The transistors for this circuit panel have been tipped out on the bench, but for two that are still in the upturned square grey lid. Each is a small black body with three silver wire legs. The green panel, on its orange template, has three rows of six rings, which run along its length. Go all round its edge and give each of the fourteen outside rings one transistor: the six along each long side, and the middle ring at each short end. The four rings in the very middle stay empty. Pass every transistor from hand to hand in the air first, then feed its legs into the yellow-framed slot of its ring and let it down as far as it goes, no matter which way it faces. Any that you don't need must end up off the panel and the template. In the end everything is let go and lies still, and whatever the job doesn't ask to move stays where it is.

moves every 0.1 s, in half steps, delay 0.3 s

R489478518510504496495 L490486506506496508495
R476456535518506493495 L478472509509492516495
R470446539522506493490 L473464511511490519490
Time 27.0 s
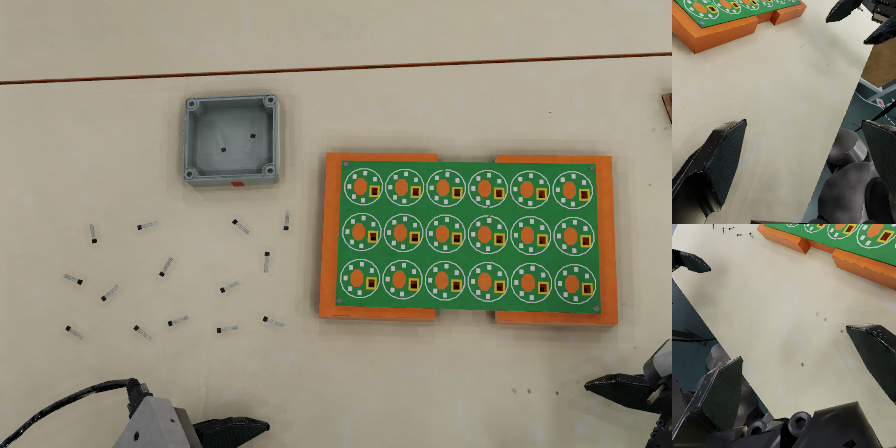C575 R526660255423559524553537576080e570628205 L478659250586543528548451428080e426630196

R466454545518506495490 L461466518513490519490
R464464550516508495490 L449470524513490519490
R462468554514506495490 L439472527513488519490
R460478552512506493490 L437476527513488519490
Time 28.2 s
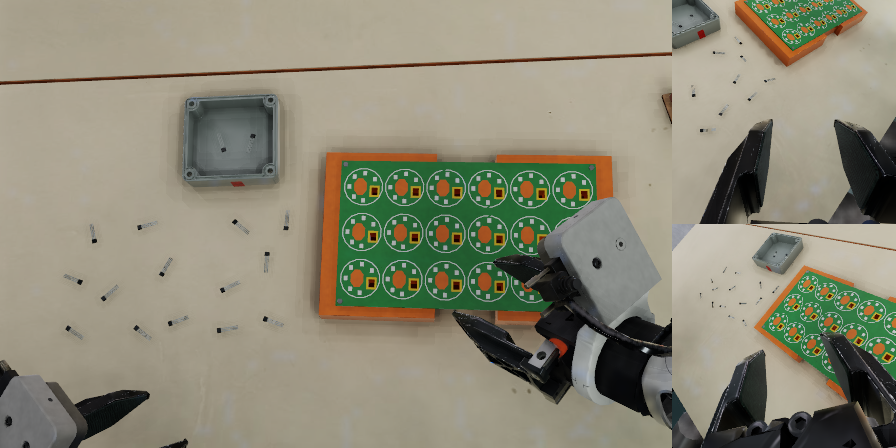C575 R510645279432556548563511577041e561634228 L457649258567557548569478431041e421621193

R489492516506502498490 L471494515506494510490
R495494512506502498490 L475494513506494510490
R498496510508502496490 L475494511508494510490
R498494510508502496490 L473496511509494512494
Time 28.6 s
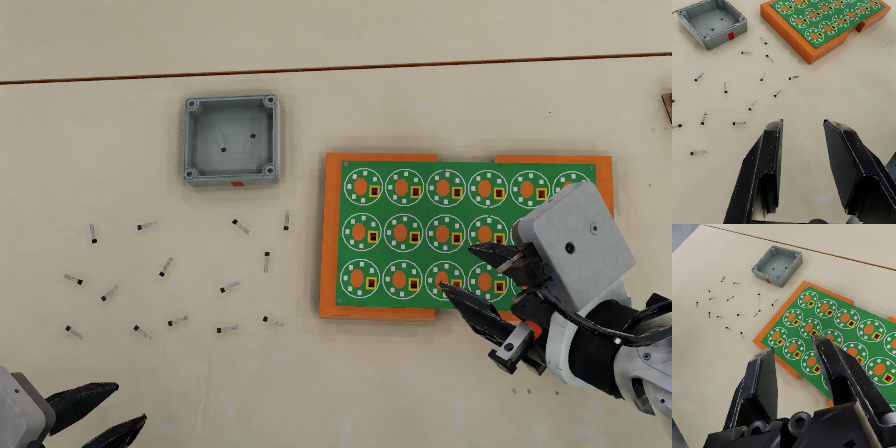C575 R507644282433554551564507576025e560634231 L451649261561559553572486433024e421620193

R496492510510502496492e506492502 L473494513509492512500
R494492508508500498495e508492502 L477494511508494510500
R492490504506498500500 L484494509508494510500
R494492504 L488496507508494510500
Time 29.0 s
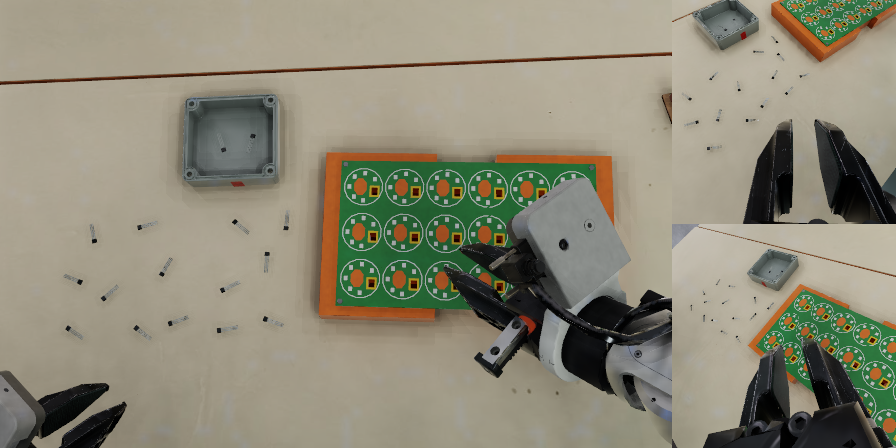C575 R508645284436555554566503575011e560634231 L448649262557560556575491434015e421619193

R498492504 L490496506506494508500
R498492504 L492496504504496506500
R498492504 L492496504
R498492504 L492498504
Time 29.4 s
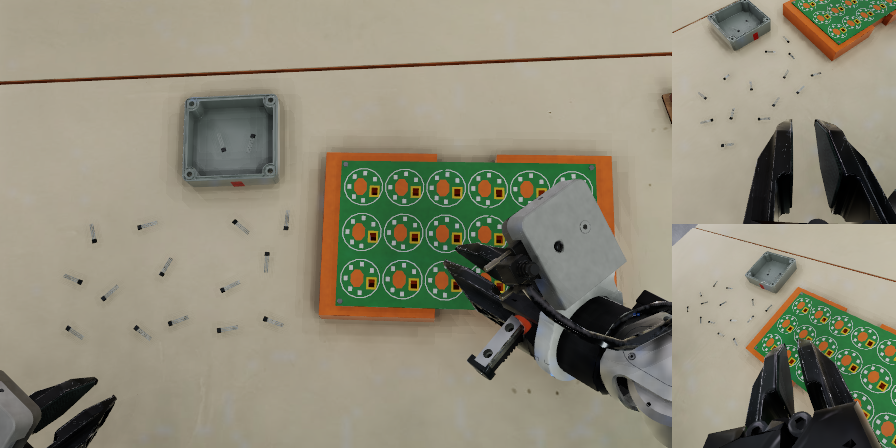C575 R507644284436554554566502575009e561633231 L447648263553560559576496436015e421619192

R498492504 L490498504
R498494502 L490498504
R498494504 L492498504
R498494502 L492496504
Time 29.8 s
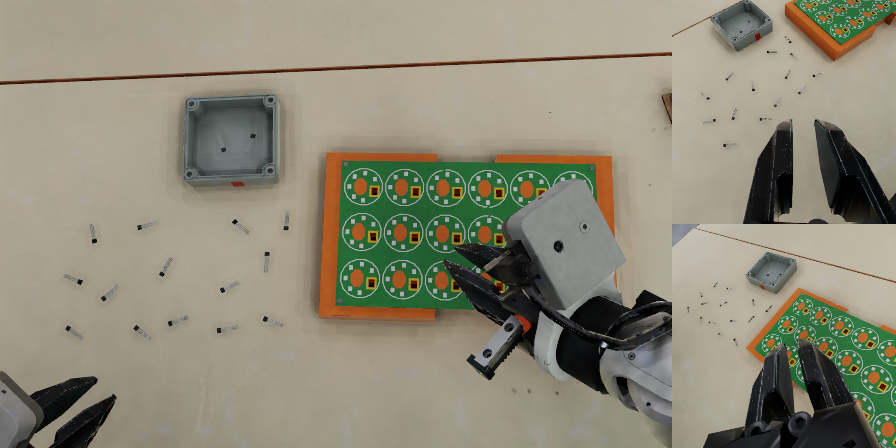C575 R507644284436554555566502575009e561633232 L447648263552561560577497436015e422619192

R498494502 L492498504
R498494502 L492498504
R498494502 L492496504
R498494502 L492496504
L492498502
L492496504
L492496504
L492496504
L492496504
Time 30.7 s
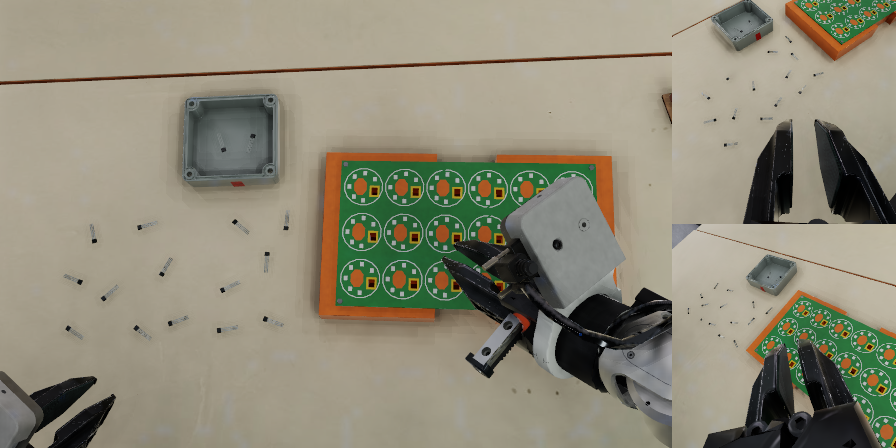C575 R507643284436553555565501576009e560633232 L447648263552561560577497436015e421618194

L492496504
L492496504
L493500512497506516500
L493504520491514528500
L492514534484518535500
L490522544482516535500
L489530558480516535500
L491540564478516533500
L486538537481508521500
